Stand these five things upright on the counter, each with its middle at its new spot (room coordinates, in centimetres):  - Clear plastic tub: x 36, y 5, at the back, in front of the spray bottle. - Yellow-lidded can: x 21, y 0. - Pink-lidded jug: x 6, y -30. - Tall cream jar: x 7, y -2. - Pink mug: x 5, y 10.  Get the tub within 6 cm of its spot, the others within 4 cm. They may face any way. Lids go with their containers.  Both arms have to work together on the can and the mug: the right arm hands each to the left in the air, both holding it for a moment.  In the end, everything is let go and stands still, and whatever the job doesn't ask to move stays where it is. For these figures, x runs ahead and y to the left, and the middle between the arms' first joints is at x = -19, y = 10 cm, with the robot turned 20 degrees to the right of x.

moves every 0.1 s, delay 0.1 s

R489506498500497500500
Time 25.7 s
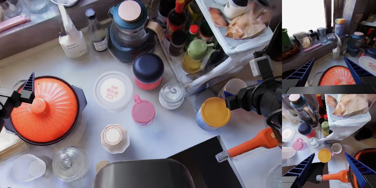C574 R570693309482582555596501529104e616634219 L407695324519529594598501480103e391698199

R479513497500494500500
R463523493499489499500
R452530490499486499500
R446534488499483499500
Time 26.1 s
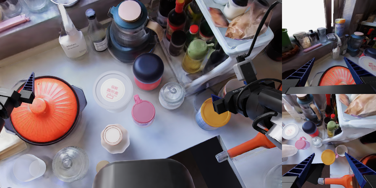C574 R556700308475581553591500542104e614630227 L407695324519529594598501480103e391698199

R446535487498483499500
R446535487498484499500
R446535487498484499500
R445536485499484499500
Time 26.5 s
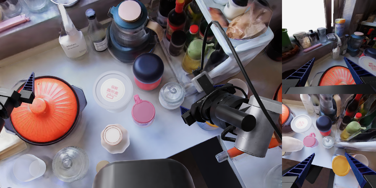C574 R536712305466582546580500559104e608624243 L407695324519529594598501480103e391698199

R445535485499485499500
R446534484499486500500
R448532487500487501500
R462524489500490501500
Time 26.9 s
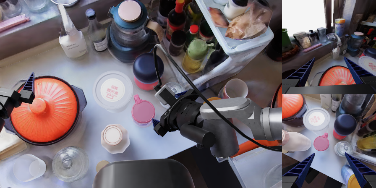C574 R513725300457582538566500575104e594624265 L407695324519529594598501480103e391698199

R474517493500493500500
R488508498
R496502500
hold
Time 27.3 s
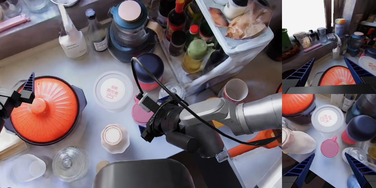C574 R504731297454582534560500580104e586630275 L407695324519529594598501480103e391698199

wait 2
R496509503
R492517505
R490524507
R488527509
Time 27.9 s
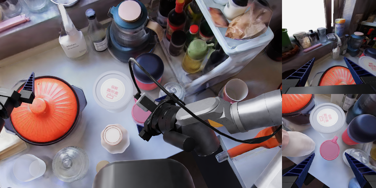C574 R501736300454582534560500580104e583634278 L407695324519529594598501480103e391698199

R491522507
R494515504
R497506503500501500461
R499502501500501500461
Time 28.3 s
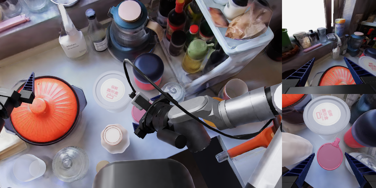C574 R499743302454582534560500580097e580640281 L407695324519529594598501480103e391698199

R500500500500500501474
R500501500500500500483
R500501500500500500483
R500501499500500500483
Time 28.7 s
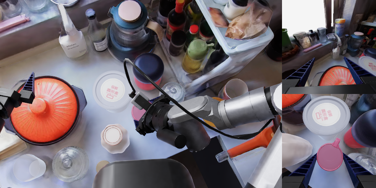C574 R499743302454582535560500580082e580640281 L407695324519529594598501480103e391698199

R500492499
R501483499
R499478501
R498480501
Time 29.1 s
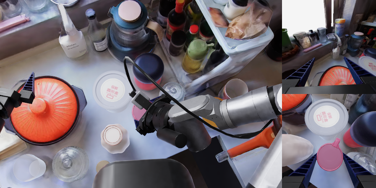C574 R499739302455582534561500579082e580637280 L407695324519529594598501480103e391698199

R499488501
R499495501
hold
hold
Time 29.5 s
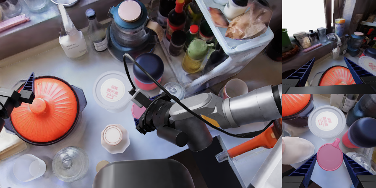C574 R499735302454582535560500580082e582633278 L407695324519529594598501480103e391698199

R508499494500497500490
R516499488500495500490
R530501480500492500490
R538502472500489500490
R544505469499489500490
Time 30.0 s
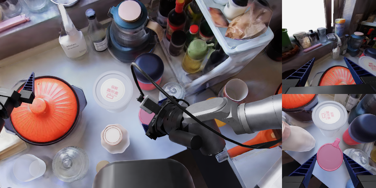C574 R507735296451582530552499585082e589632272 L407695324519529594598501480103e391698199

R543505469500488500490
R534507477500491500490
R524510482499495500490
R512512491
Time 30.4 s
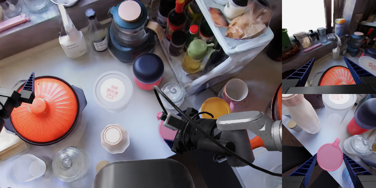C574 R523738284447582522538500593082e602630260 L407695324519529594598501480103e391698199

R505514497
R500511500
R500508500
R499504501500499500522
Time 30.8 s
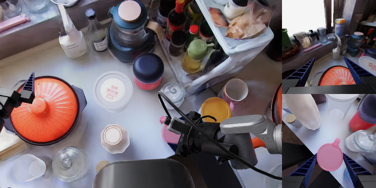C574 R525743283447582522538500592082e603633259 L407695324519529594598501480103e391698199

R499501500500499500522
R501500500500500500517
hold
hold
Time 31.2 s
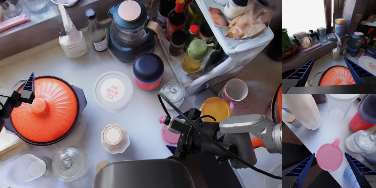C574 R524743284447582522538500593103e603633258 L407695324519529594598501480103e391698199

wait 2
R505491497
R510481495
R511478496
R509479497
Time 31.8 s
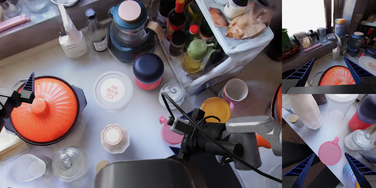C574 R527738282447582521537500593103e604629255 L407695324519529594598501480103e391698199

R497481498501496503500
R484482499502492505500
R470481498502489506500
R459478497502488507500
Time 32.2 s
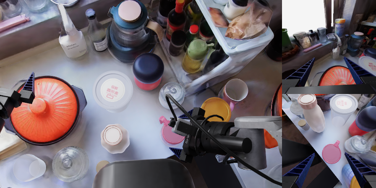C574 R523730281441579518530500595103e603622252 L407695324519529594598501480103e391698199

R451477495502487508500
R448477494502488508500
R450479493501489507500
R453480493501490506500
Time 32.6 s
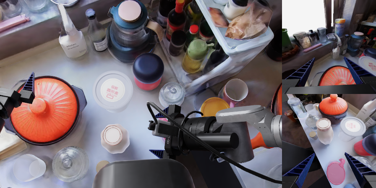C574 R504721279430571509513500599103e596619261 L407695324519529594598501480103e391698199

R465485495501493505500
R476490497500495503500
R489496499
R497498501
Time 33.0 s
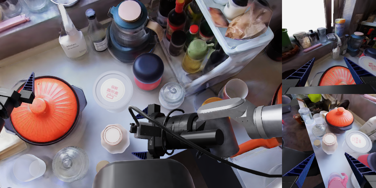C574 R491716277426567502503500600103e589619267 L407695324519529594598501480103e391698199

hold
hold
hold
hold
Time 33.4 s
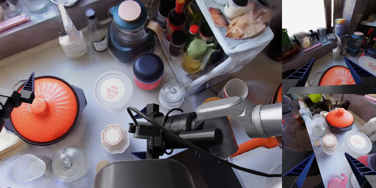C574 R491715277426567502503500600103e588620268 L407695324519529594598501480103e391698199

R492510500
R484520500
R477527499
R474530500
R474531500
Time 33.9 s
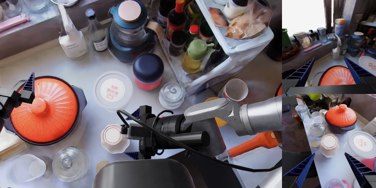C574 R484724277426567502503500600103e588633274 L407695324519529594598501480103e391698199

R474531500
R480524500
R486517501
R494508502500501501472
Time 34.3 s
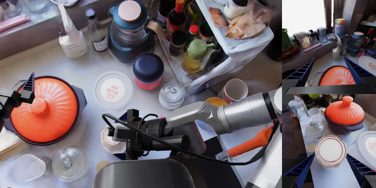C574 R475736277426567502503500600103e582649280 L407695324519529594598501480103e391698199

R498503501500501501472
R500500501500500500483
R501500500500500500484
R500500500501500500484
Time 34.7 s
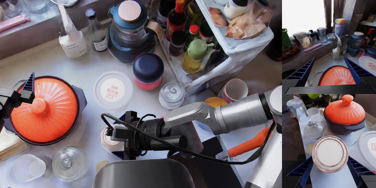C574 R474736277425567502503500600092e581651281 L407695324519529594598501480103e391698199

R500500500500500500484
R500491500
R500482500
R498477500
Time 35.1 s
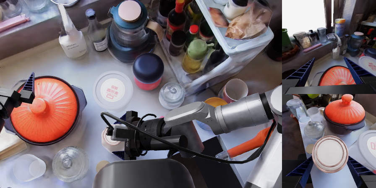C574 R475735277426567502504501600092e581650281 L407695324519529594598501480103e391698199

R498478500
R498487500
R498494500
R499497499
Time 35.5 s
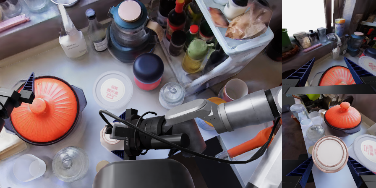C574 R475729278426567502504501600092e581644280 L407695324519529594598501480103e391698199

R498497499
R498497500
R498497500
R498497500
R498497500
R498497500
R498497500
R498498500
R499498500
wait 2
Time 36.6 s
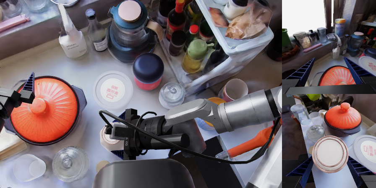C574 R474729278426567502504500600092e582643280 L407695324519529594598501480103e391698199

R511499505
R522499510
R540503519
R551504523
R549509525
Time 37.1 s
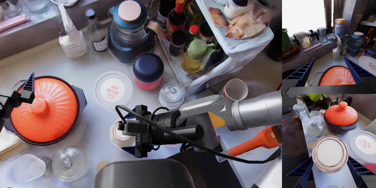C574 R485728281425566501502501600092e586636276 L407695324519529594598501480103e391698199

R539513520
R523516511
R511517506
R502513501
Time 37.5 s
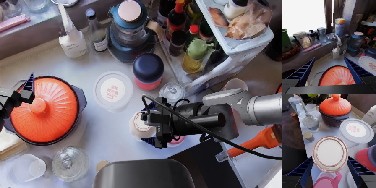C574 R498733288426567502503500600092e588629273 L407695324519529594598501480103e391698199

R499509500
R499505500500501500514
R500502500500501500513
R501501500500500499510
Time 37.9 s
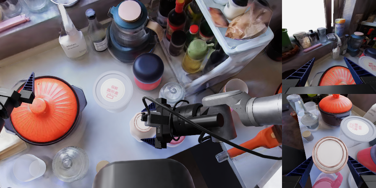C574 R498736288425566503503500600098e589633274 L407695324519529594598501480103e391698199

R503503499
R503503499
R503503499
R502503499
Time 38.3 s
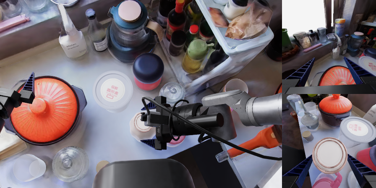C574 R498735288425566503503499600103e588632273 L407695324519529594598501480103e391698199

R502503499
R502503499
R503504499
R502503499
R502503499
R503504499
R503504499
R503503499
R511493499 L508504498496500501500
R520483499 L516509495493501501500
R526476500 L531514492488503502494
R527475500500502499500 L539520490484503503494
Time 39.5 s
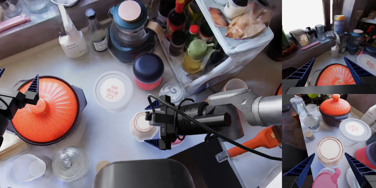C574 R502730287425566502503500600103e589626270 L411698322519537591598500479103e390698202

R529484505500509498500 L546520489483504505493
R530494509500515496500 L546522487482505505500
R533500513498523495500 L546523486483506505493
R535502516498527495500 L545523485483505505494
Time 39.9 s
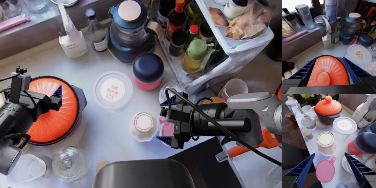C574 R513724290428568514518499598103e595618260 L428708317520561577597500475094e386695216

R537503517497528495500 L547524482483505505492
R535502517497528495500 L548522481485504505494
R535502518496529495500 L549523477486502504492
R535503517496528496500 L550522474487501504494e521495549
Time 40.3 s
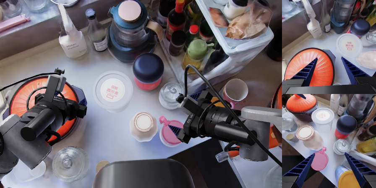C574 R530724299447575540560500580103e607624246 L448720307517580557596500472083e392694239

R535504517496528496500 L548520473489499503492e523493545
R535504517496528496500 L543519474491498504495
R535503516497528497500 L533514481493499503500
R535504515497529498500 L521509488495500503500e510480528
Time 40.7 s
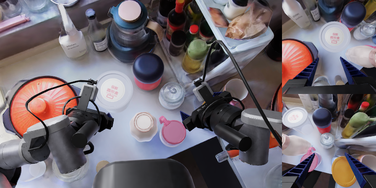C574 R543725306467579552585500553103e609626244 L464726298513587547597499475076e400692253

R533504512498530498500 L509504494e501482516
R533503512499529498500 L502501499
R532502509500529499500
R534502509501531500500 Le493484505
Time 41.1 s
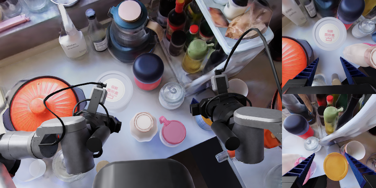C574 R556725311492580560599500512103e607626248 L468728295511589544597500475076e401686260

R533502507504530499500 Le491479507
R533503504506530498500
R530505499508527496500
R528505496509525495500 Le494484505
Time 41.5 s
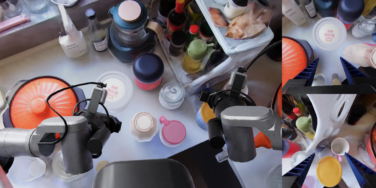C574 R569725314521575563595501468103e603627256 L468728295511589544597500475076e399680262

R521505494508518495500 Le493478506
R515504494507511495500
R509504495503505497500
R503503496 Le498495501
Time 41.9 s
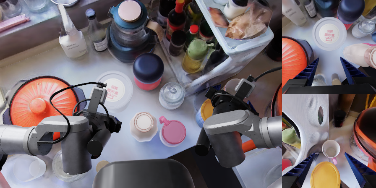C574 R577726313539566564585501447103e597631265 L468728295511589544597500475076e398676264

R503501498 Le498495501
R503501498
R503501499
R502501499
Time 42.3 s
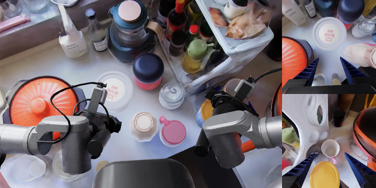C574 R577726312539566564585501447103e597632266 L468728295511589544597500475076e398674264

R503501499
R503501499
R503501499
R503501499
R503501499
R503501499
R502501499
R502501499
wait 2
R505507504 L502511504
R510514510 L504523509
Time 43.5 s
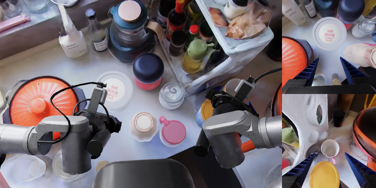C574 R577727312540566564585500447103e597632266 L468729296511589544597500475076e398675264

R512521514 L504533512498501500494
R512524516 L504537514498501500494e503509497
R509519512 L502535515e504509498
R507513508 L502533514
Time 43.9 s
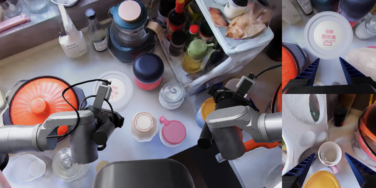C574 R582735318540566564585500447103e597636267 L470743302512589543597500474071e399679263

R503506504500500500460 L502522511
R501502501500500500460 L501512507
R500500500500500500473 L502504506501498500500
R500500500500500500484 L502501505501497500500
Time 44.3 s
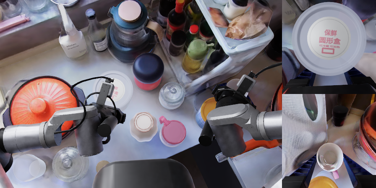C574 R583737319540566564585500447079e597637268 L471749306511589544597500476071e401682263

R500500500500500500484 L502500504500495500500
R500500500500500500484 L501500505500493500500
L502499506500492500500
L501499507500492500500
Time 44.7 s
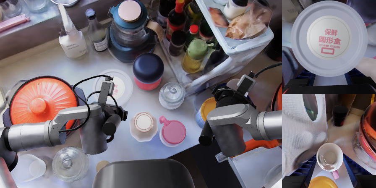C574 R583737319540566564585500447079e597637268 L472749307507590544599500485071e404684264

L502499509501491500500
L501499510501489500500
L501499510500488500495
L500499512500487500495
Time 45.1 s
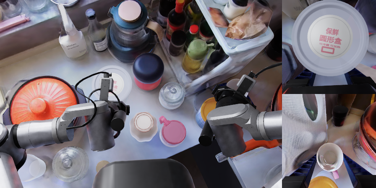C574 R583737319540566564585500447079e597637268 L472749310501590544600500498070e409685266

L500499513501487500500
L499499514501487501500e514495511
L498499514501487501500e514492512
L497499515501487501500
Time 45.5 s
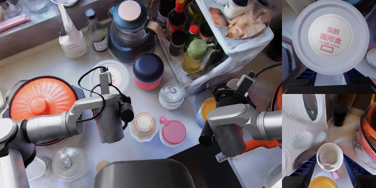C574 R583737319540566564585500447079e597637268 L472749315493589544599500517067e415685269

L496500515500488500500
L495499516500488500500
L492499517500488500500
L492500518500489500500e508489509
